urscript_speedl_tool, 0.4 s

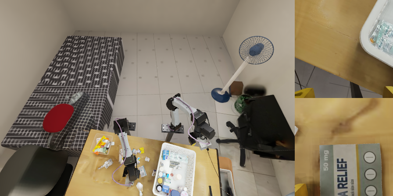R -124 1257 65, -4 91 -41, -100 -1 8, 71. L 352 1005 263, 11 91 -40, -96 0 -28, 54. Camera 1269, 0 84 54, 100 0 0

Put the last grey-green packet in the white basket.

speedl(in_tool([-0.010, 0.001, 0.009, -0.01, 0.00, 0.00]), a=5) # right
rq_move(76) # right
speedl(in_tool([0.000, 0.000, 0.000, 0.00, 0.00, 0.00]), a=5) # left
rq_move(106) # left
